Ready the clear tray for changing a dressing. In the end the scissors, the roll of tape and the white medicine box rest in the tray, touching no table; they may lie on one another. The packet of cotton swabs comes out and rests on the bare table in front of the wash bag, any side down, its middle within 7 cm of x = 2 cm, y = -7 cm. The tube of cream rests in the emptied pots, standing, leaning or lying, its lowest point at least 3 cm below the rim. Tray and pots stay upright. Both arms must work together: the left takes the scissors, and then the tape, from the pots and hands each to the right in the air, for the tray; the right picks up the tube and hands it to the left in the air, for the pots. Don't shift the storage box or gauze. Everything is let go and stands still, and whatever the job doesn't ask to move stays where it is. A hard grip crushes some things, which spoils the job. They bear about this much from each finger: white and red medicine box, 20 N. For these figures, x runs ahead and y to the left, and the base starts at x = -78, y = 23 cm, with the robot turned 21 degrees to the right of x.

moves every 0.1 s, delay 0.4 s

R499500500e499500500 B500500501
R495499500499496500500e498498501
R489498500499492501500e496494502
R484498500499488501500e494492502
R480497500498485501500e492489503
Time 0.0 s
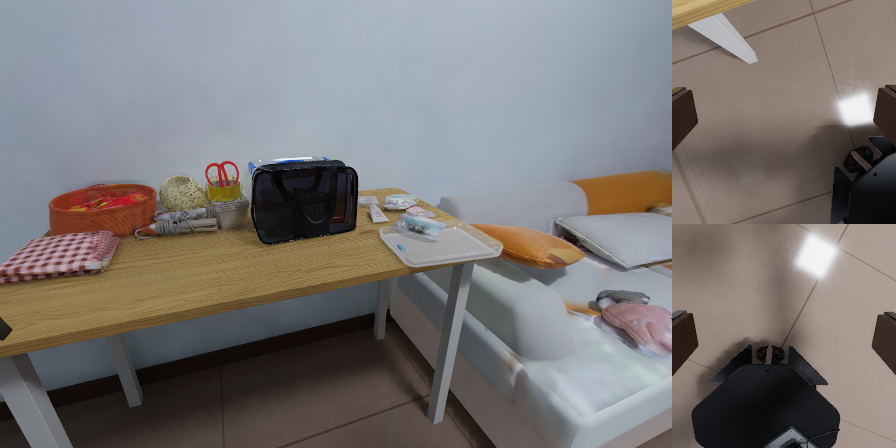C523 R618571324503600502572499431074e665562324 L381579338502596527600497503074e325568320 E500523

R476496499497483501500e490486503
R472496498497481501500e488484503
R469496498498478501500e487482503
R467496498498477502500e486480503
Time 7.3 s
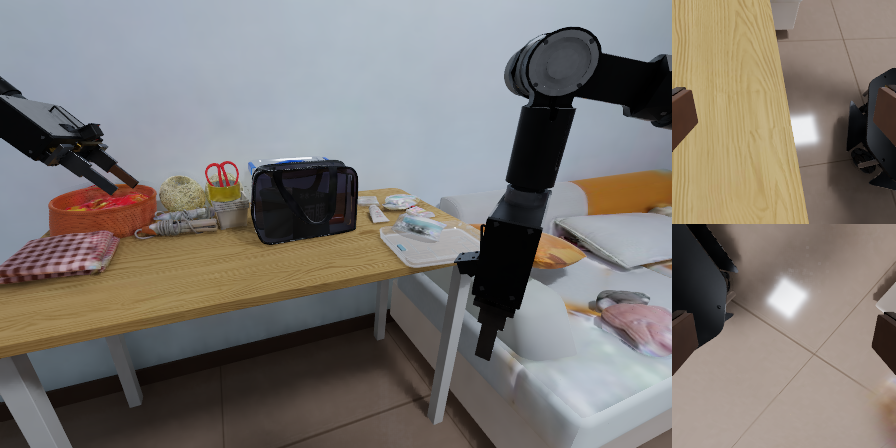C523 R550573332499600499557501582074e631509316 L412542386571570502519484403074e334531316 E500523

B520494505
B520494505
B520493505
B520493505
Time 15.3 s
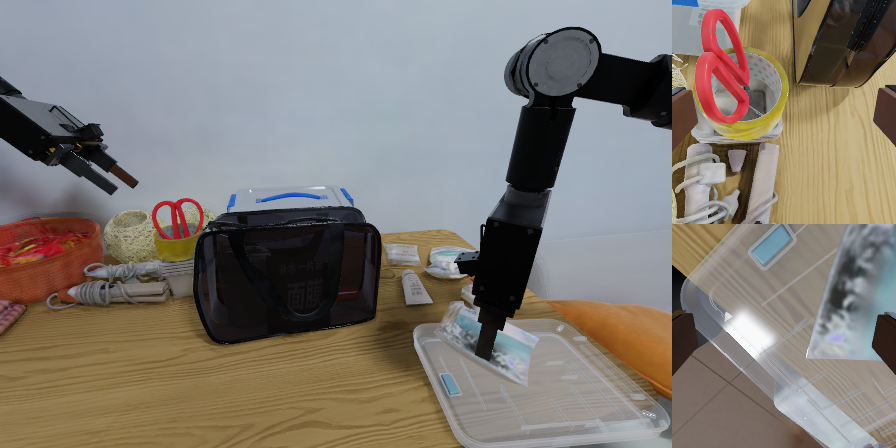C523 R550572330499600499557501582074e631508314 L412541384571570503519484403074e334530314 E500523

B520493505
B520493504
B520493504
B520493504
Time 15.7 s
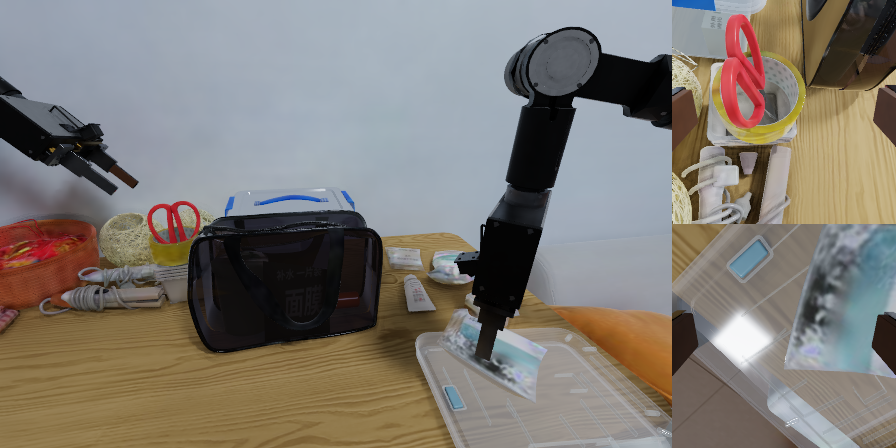C524 R550571329499600499557501582074e631507313 L412540382571570503520484403074e334529311 E500523

B520493505
B520494505
B520494505
B520494505
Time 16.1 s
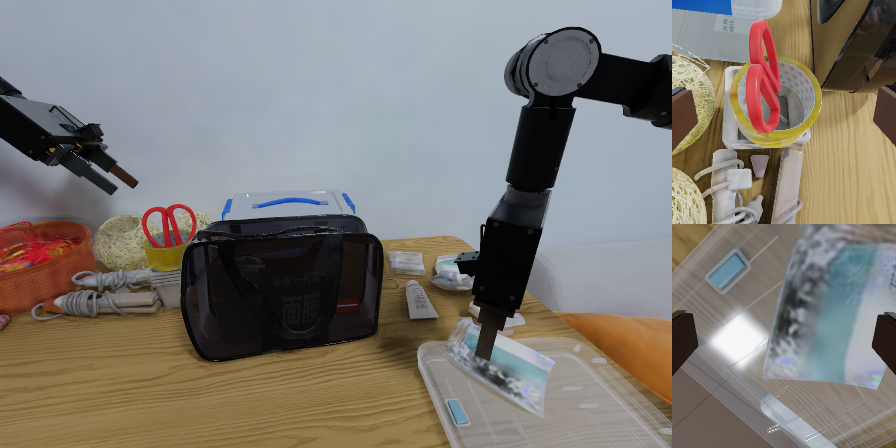C523 R548570332499600499557501582074e629507315 L411539385571570503519484403074e333528316 E500523

B519493504
B515494503
B510496502
B506497501
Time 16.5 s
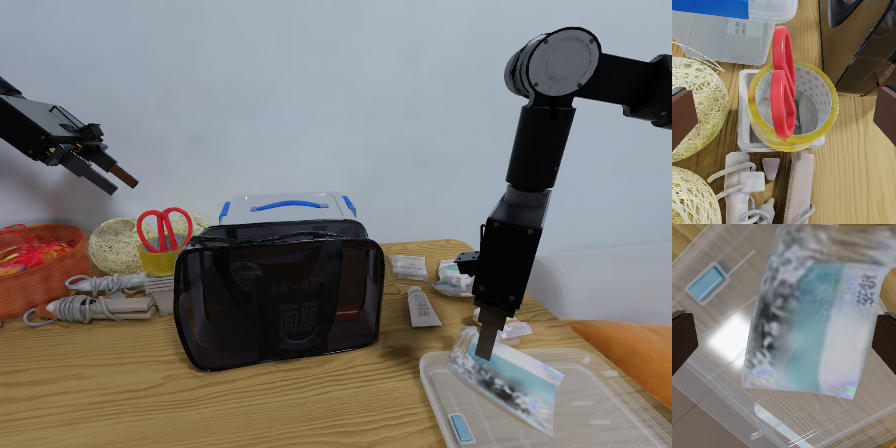C523 R548573330499600499557501583074e630509314 L410542383571570503520484403074e333531312 E500523

hold
hold
hold
hold
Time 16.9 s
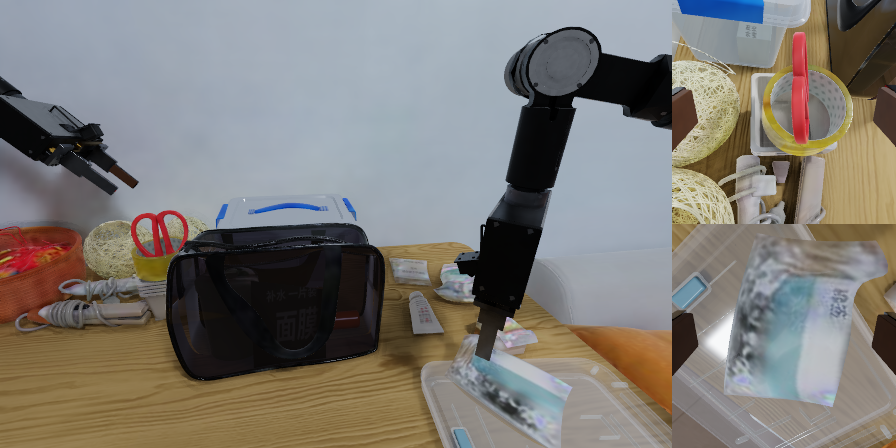C523 R549571327499600499557501582074e630507311 L411540381571570503519484403074e333529311 E500523

R502505498 L503505499499500499466
R505510496 L506509498497501498466
R507512496500499499500 L506511497496501498486
R506512496 L507511497495501498500
R504509497 L505508498496501499500
